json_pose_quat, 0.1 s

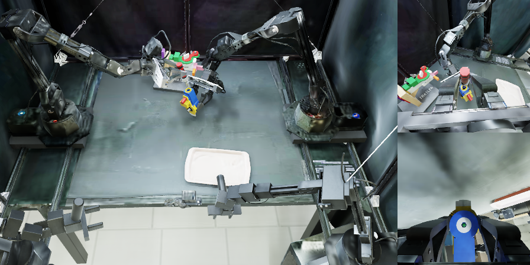R 71 -24 66, -67 40 -63, -64 -74 20, 39. L 63 25 239, 33 -91 -25, -93 -35 6, 19. Camera -883 -16 1017, 65 -2 -76, -2 -100 0
{"right": {"position": [0.071, -0.024, 0.066], "rotation": [0.060, -0.830, 0.355, 0.427], "gripper": 0.039}, "left": {"position": [0.063, 0.025, 0.239], "rotation": [0.367, 0.659, -0.435, 0.491], "gripper": 0.019}}

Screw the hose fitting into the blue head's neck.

{"right": {"gripper": 0.000}, "left": {"position": [0.063, 0.026, 0.230], "rotation": [0.364, 0.660, -0.436, 0.491], "gripper": 0.000}}
